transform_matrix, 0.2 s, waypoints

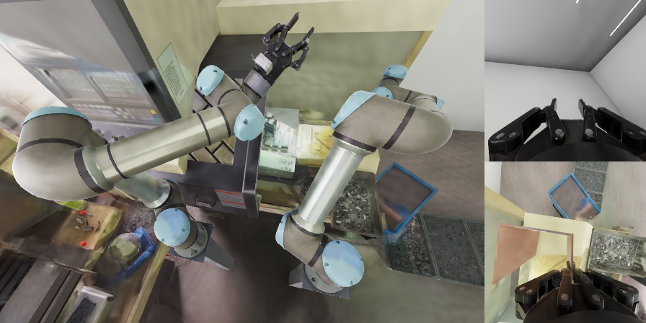R 721 -469 177, -3 2 -100, -99 -13 2, 4. L 505 -84 749, 59 -59 55, -45 -81 -38, 52. Camera -116 -78 997, 53 21 -82, 22 -97 -11
right matrix: 0.130 -0.991 -0.028 0.721 -0.991 -0.131 0.024 -0.469 -0.028 0.024 -0.999 0.177; gripper: 0.004
left matrix: -0.673 -0.446 0.590 0.505 0.021 -0.809 -0.588 -0.084 0.740 -0.383 0.553 0.749; gripper: 0.052

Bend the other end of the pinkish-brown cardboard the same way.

right matrix: 0.128 -0.991 -0.029 0.721 -0.991 -0.129 0.024 -0.469 -0.027 0.026 -0.999 0.163; gripper: 0.000
left matrix: -0.673 -0.446 0.591 0.505 0.020 -0.809 -0.587 -0.085 0.740 -0.383 0.553 0.749
